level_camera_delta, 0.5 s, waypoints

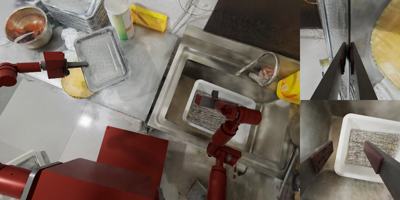R 306 797 192, 9 92 39, 97 0 -23, 55. L -339 729 357, 82 48 30, -45 88 -17, 6. Base. Head 0 40. Camera 871, 0 97 22, 100 0 0

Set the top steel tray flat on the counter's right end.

R500500500500500500501 L667564434499504503494 B500500500 E500499
